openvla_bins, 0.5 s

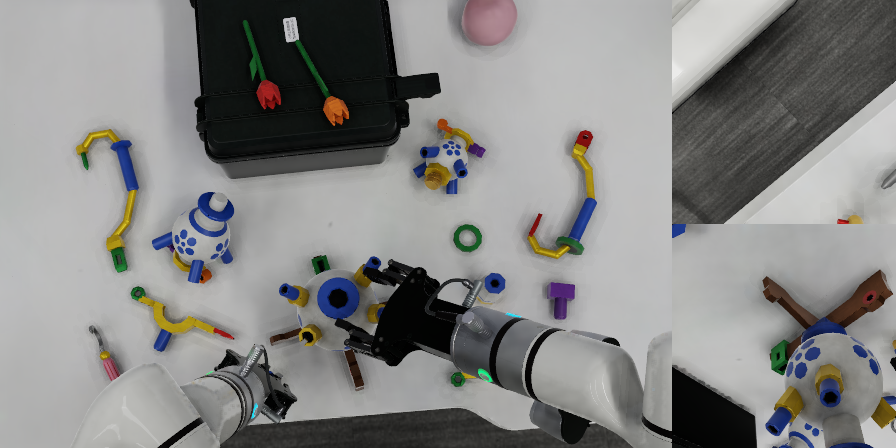R 29 76 805, -63 -15 76, -48 85 -23, 52. L -75 169 929, 15 5 99, -82 -56 15, 13. Camera 977, 0 -27 -96

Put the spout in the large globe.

130 120 106 104 83 197 216 103 113 88 130 147 179 0
